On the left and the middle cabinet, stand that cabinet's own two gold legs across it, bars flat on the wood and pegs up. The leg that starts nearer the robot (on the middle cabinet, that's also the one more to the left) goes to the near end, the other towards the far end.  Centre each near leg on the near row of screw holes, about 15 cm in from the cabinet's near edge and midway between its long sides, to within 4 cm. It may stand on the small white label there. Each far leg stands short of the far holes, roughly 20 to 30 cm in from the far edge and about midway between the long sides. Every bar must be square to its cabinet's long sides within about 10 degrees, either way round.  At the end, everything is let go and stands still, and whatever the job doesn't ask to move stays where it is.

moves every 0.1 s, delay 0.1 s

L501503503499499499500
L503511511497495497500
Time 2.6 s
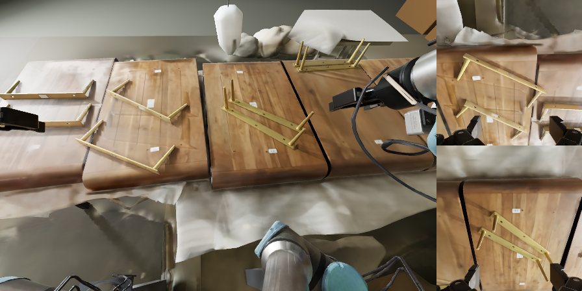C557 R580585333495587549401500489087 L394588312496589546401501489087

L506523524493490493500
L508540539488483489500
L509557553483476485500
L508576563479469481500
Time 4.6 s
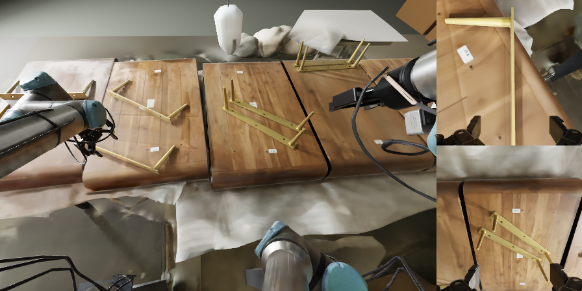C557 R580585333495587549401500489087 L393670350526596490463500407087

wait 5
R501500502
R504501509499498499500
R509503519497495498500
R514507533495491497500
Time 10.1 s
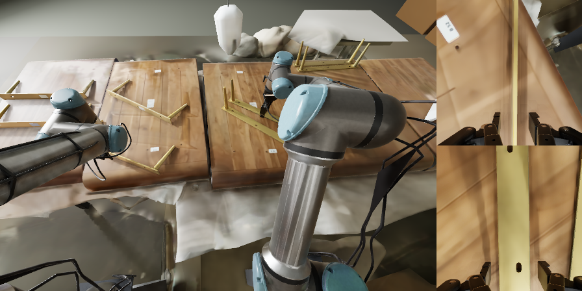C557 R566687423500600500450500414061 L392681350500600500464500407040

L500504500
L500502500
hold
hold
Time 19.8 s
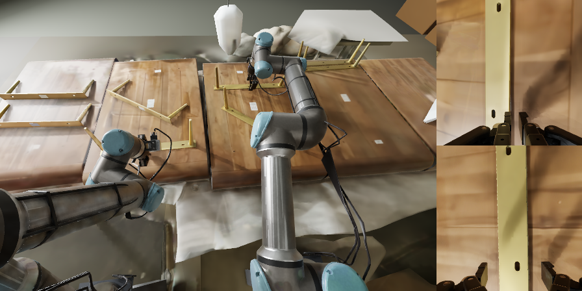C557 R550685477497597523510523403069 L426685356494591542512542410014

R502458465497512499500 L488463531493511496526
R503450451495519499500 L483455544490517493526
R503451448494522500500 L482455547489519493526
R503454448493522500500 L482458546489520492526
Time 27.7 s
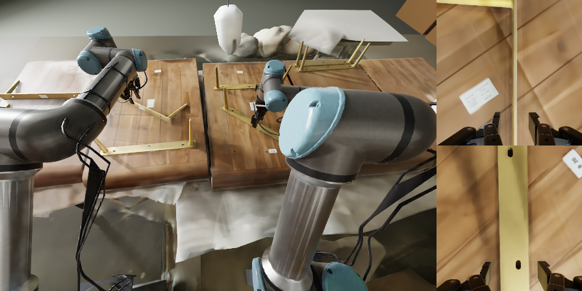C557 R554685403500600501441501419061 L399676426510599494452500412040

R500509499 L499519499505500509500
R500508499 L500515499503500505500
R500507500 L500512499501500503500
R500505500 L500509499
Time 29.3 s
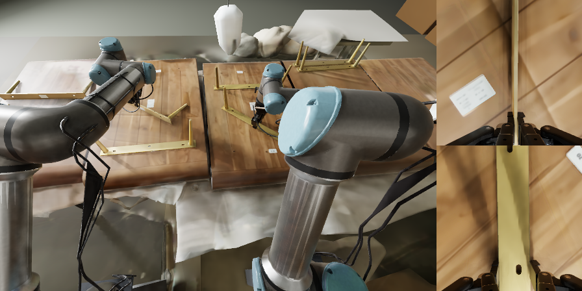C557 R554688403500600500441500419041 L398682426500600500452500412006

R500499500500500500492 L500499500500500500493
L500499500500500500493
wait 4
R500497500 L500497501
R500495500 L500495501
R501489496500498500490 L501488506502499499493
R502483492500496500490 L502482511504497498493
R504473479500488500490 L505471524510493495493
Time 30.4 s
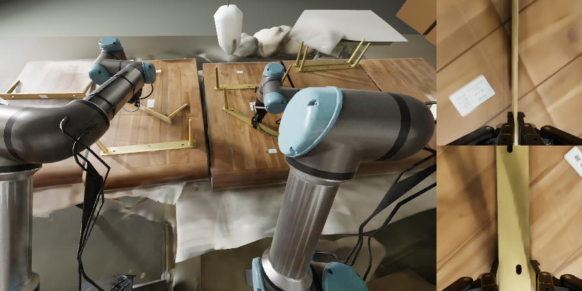C557 R554687402500600500441500419041 L399682426500600499452499412006

R507465467500482500490 L508462536516489493493
R510458456500477500490 L510454548521485491493
R512455448500473500490 L512449556524483490493
R511460451500475500490 L511453553523483491493
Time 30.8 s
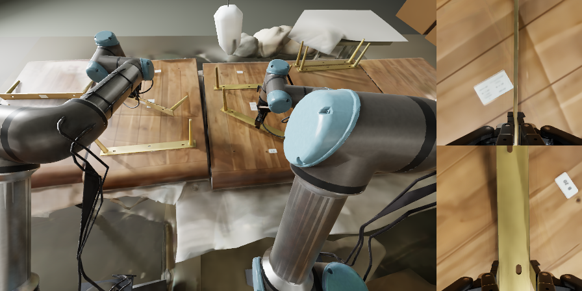C557 R555679395500600500452500412041 L400675433504599510460511409006

R510465456500477500490 L510458547522485492493
R507476469500483500490 L507469534516489495493
R505485481500489500490 L504478522511493497493
R503492490500494500490 L503486512506496498493
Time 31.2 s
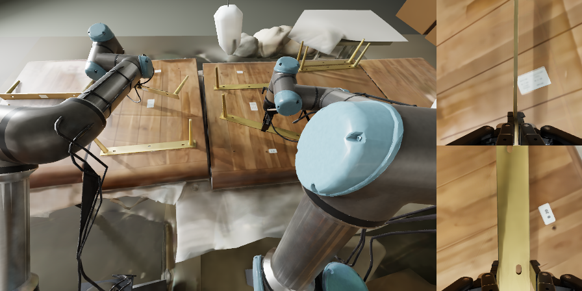C557 R557670385500600499470500405041 L403666444508596527472528408006

R502497495 L502491506504498499493
R501499498 L501493504
L501494502
L500495502
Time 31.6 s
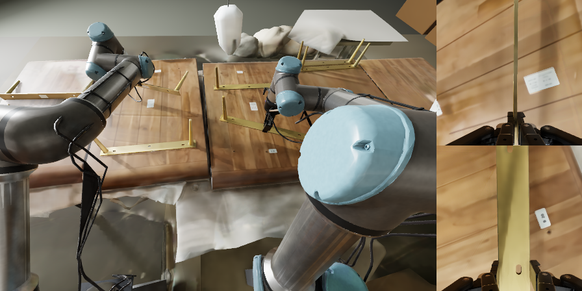C557 R557669383500600499474499404041 L403665446509595531475532409006

L500496501
L500498500
hold
hold
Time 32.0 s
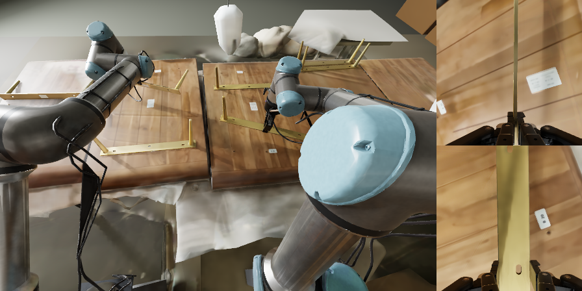C557 R558669383500600499474499404041 L403663446509594532475533409006

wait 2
R501502497500498500490 L501504505502498499493
R502504493500496500490 L502506511505496499493
R502507489500494500490 L503509516508494498493
R503507488500494500490 L504511518509493498493
R503508487500493500490 L504513519510492498493
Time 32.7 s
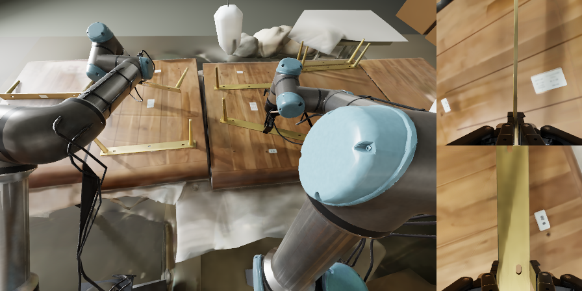C557 R558670382500600500476500403041 L404664448509593536478537410006

R503508487500493500490 L504513520511492498493
R503509486500492500490 L505514521511492498493
R503508487500493500490 L504513520510492498493
R503508487500493500490 L504514520511492498493
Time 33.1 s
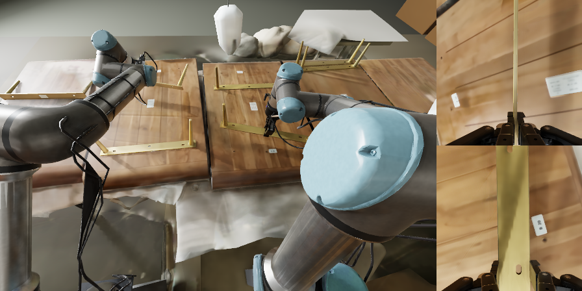C557 R559672378500600500482500402041 L405666453508589545484545412006

R503509487500493500490 L504514520511492499493
R503509486500492500490 L504515520512491499493
R502509487500493500490 L504514519511492499493
R502509487500492500490 L504514519511492499493
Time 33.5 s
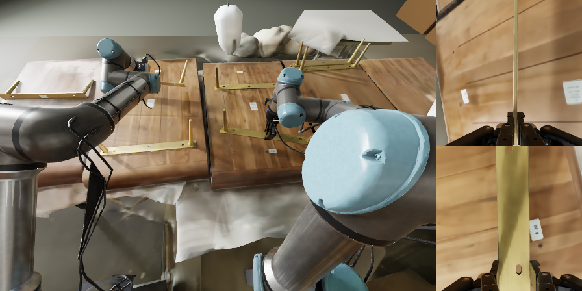C557 R559674375500600500487500401041 L406669458506584553491553416006

R502510487500492500490 L504514519511492499493
R502510487500492500490 L504515520511492500493
R502510488500493500490 L503515518511492500493
R503510489500493500490 L503515518511492500493
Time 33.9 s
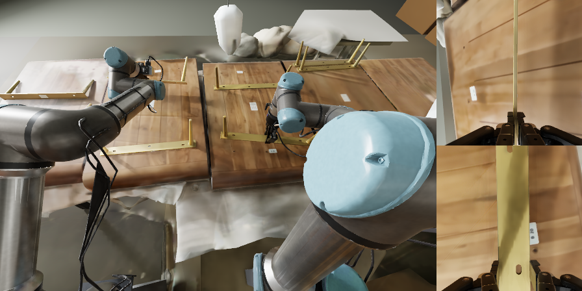C557 R560676372500600500494500400041 L407671462503579561497561421006

R503511489500493500490 L503516518511492500493
R503512489500492500490 L503517519511491500493
R502511489500493500490 L503516517511492500493
R502512490500492500490 L503516517511492501493
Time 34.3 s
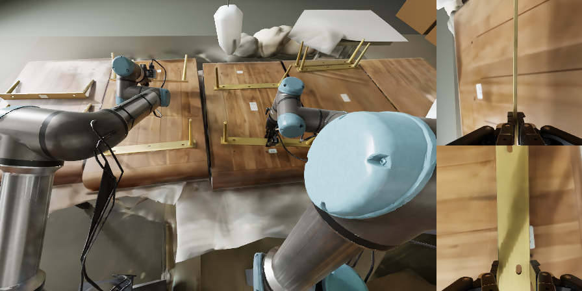C557 R560679370500600500500500400041 L408675467498573568502568427006

R502512490500492501490 L503516517512492501493
R502513490500492501490 L503517517512491501493
R502513491500493501490 L503517515511492501493
R501514492500495500490 L502516513508494501493
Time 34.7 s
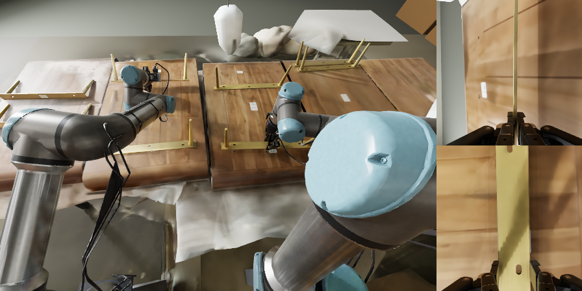C557 R561682367500600500506500400041 L409678471493566574506575434006

R501515493500497500490 L502516510505496501493
R500514495 L501514507503498500493
R500512496 L501512505
R500509497 L500509503
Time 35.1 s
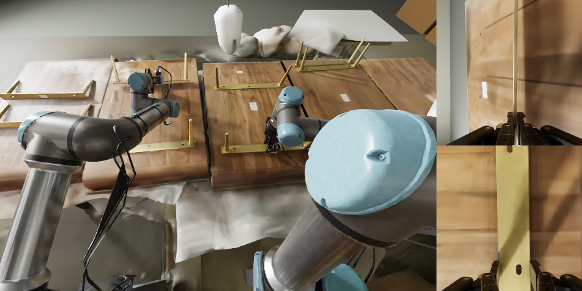C557 R561685366500600500509500400041 L409682473490562577508578438006

R500507498 L500507502
R500505499 L500505502
R500504499 L500503501
R500503499500499500514 L500503498500499500514
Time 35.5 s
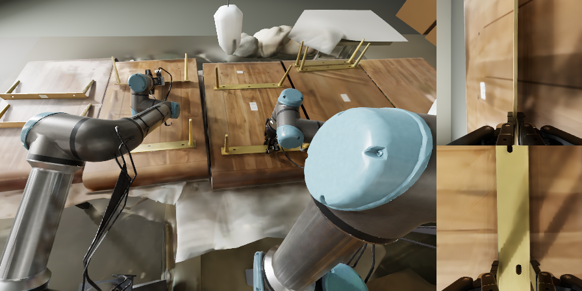C557 R561686366500600500509500400041 L409683474490562578508579439006

R500502499500499500506 L501504495500499500507
R500501499500499500514 L501504490492499499507
R500500499500500500514 L502503487484500498507
R500500499499500500512 L502505484476500497500
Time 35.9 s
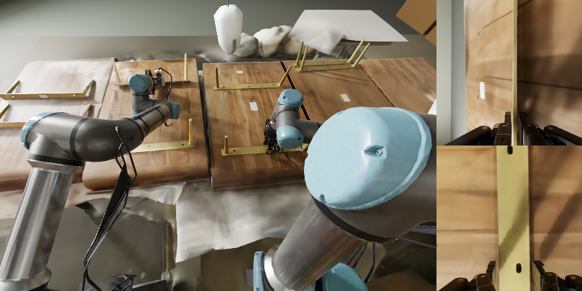C557 R561686366500600501510501400048 L409683473490563577509578438014

R500500499499500500514 L502506482471500496500
R500499499499500500512 L501507483469500496500
R500499500500500500511 L501507484468500496500
R500499500500500500509 L501506483471500496500
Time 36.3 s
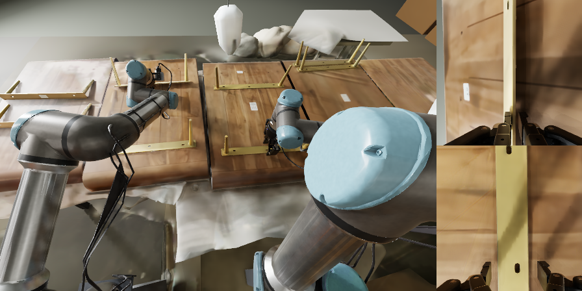C557 R561686365500600500510500401061 L410684470492578562510562422013

R500499501500500500508 L501504482475500496500
R500497501 L501504484482499497500
R500495501 L500501488488499498500
R500491500 L500495489492500499500
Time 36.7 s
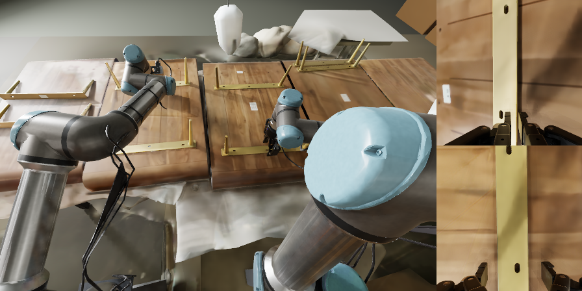C557 R561686365500600500510500401070 L411684466494589544512545411013

R500486499501500499500 L500490490495500499500
R500476496501500497517 L502479482494501497540
R501467493501500495517 L503467474493502494540
R501457490501500493517 L505459463491502493540
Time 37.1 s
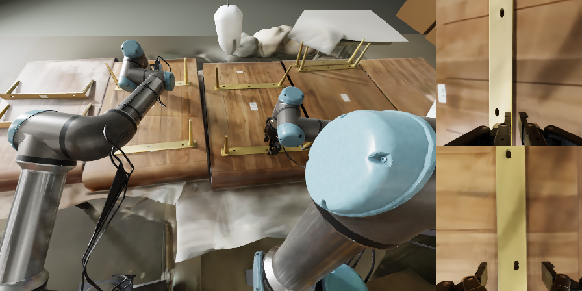C557 R561683365501600500510500401070 L411681464496592540513540409013

R502450487501500492517 L506454454490503491540
R502445485501500492500 L507450448489503491540
R502443483501500492500 L507448445489503491540
R502443483501500492500 L507449445489502490534
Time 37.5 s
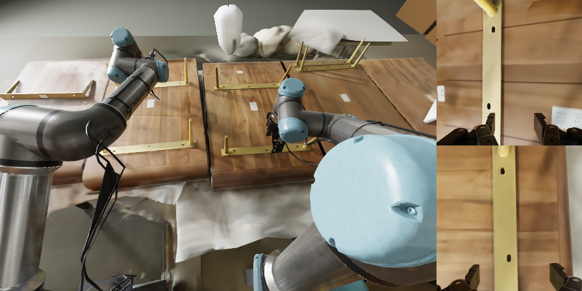C557 R562672362507600500510499400087 L413670454503594533513532406054

R502445483501500492500 L507450446489502490534
R502453485501500492500 L506458453489501491525
R501461488501500493500 L505466460490501492511
R501473492501500495500 L503478472493501495500
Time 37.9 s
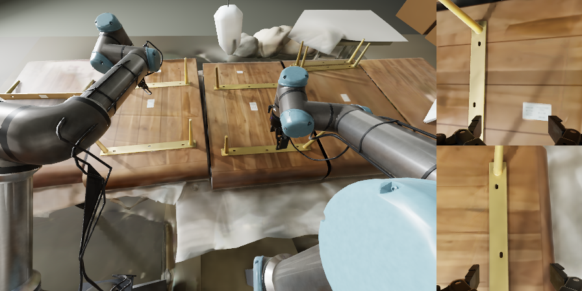C557 R562659358514599501510499400087 L414658442511596524513523404086

R500483495501500497500 L502487482495501497500
R500490497 L501494489497500498500
R500495499 L500499494
R500497499 L499501496
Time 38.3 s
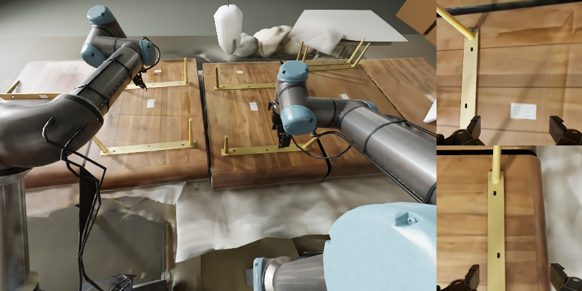C557 R563654357517599501510500400087 L415653437515597520513518403087

L499502497
L499502498
L499502499
hold
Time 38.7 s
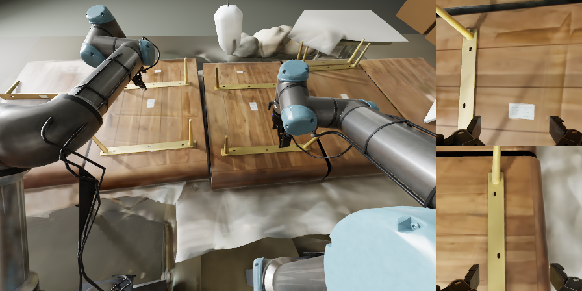C557 R563653357517598502510500400087 L415653436515597519514517402087

hold
hold
hold
hold
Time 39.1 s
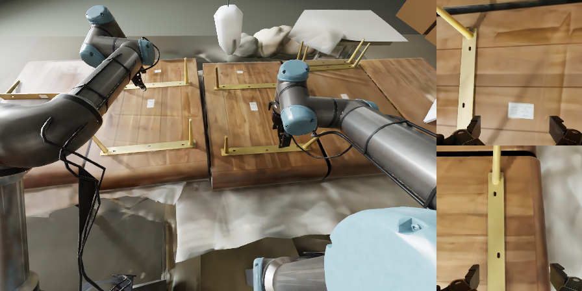C557 R563653356517598502510500400087 L415653436515597519514517402087

hold
hold
hold
hold
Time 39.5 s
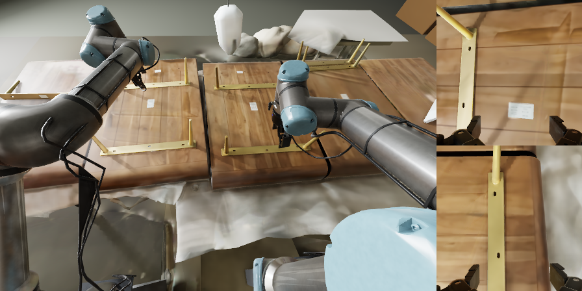C557 R563653356517598502510500400087 L415653436515597519514517402087

hold
hold
hold
hold
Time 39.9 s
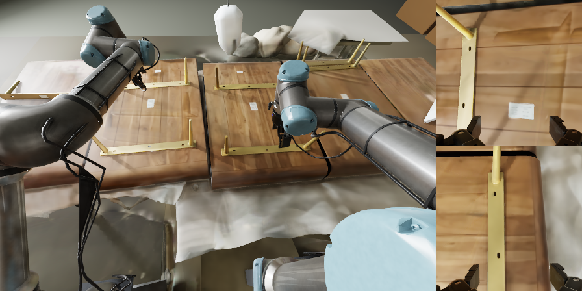C557 R563653356517598502510500400087 L415653436515597519514517402087

done
